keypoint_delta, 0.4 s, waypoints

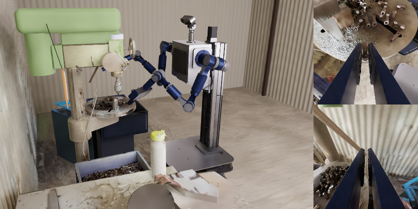R -409 474 2100, -84 31 -45, -47 0 88, 4. L -185 650 1823, -58 69 42, 58 -1 81, 9. Base. Camera 702, 0 34 94, 100 0 0

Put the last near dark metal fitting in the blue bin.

R500500500498500504502500496 L505573395487520440510521449 B500500500
